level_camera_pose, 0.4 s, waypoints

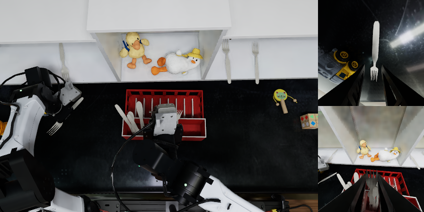R -8 607 155, -9 39 92, 100 6 7, 22. L -372 793 204, -12 99 9, 77 15 -62, 35. Camera 848, -2 96 27, 100 2 0
R498652289491539592600506507022 L407698301488599509577515438035

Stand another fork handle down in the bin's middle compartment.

R497669287494541591600501506018 L407698301488599509577515438036
